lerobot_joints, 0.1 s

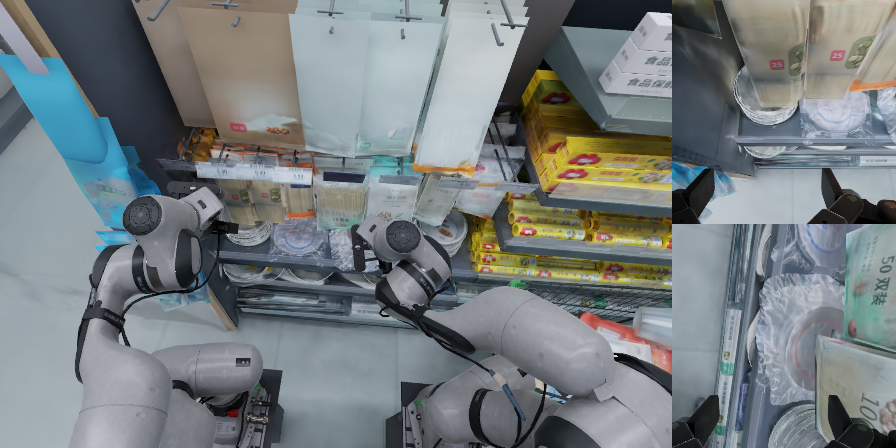R joints 32 -31 1 -159 -22 147 -51, 387 -93 278, 41 2 -91, 90 17 41, 89. L joints 8 -64 5 -164 -2 128 12, 349 367 394, 50 0 -87, 0 -100 0, 89. Camera -135 24 1196, 55 2 -83, 8 -100 3
{"right_j1.pos": 31.7, "right_j2.pos": -30.7, "right_j3.pos": 1.2, "right_j4.pos": -158.5, "right_j5.pos": -21.9, "right_j6.pos": 147.2, "right_j7.pos": -51.2, "right_grip.pos": 100, "left_j1.pos": 8.3, "left_j2.pos": -64.4, "left_j3.pos": 4.6, "left_j4.pos": -163.6, "left_j5.pos": -1.8, "left_j6.pos": 128.3, "left_j7.pos": 11.6, "left_grip.pos": 100}

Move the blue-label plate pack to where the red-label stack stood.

{"right_j1.pos": 33.2, "right_j2.pos": -25.4, "right_j3.pos": 1.7, "right_j4.pos": -156.8, "right_j5.pos": -24.5, "right_j6.pos": 150.4, "right_j7.pos": -56.0, "right_grip.pos": 100, "left_j1.pos": 8.3, "left_j2.pos": -64.4, "left_j3.pos": 4.6, "left_j4.pos": -163.6, "left_j5.pos": -1.8, "left_j6.pos": 128.3, "left_j7.pos": 11.6, "left_grip.pos": 100}
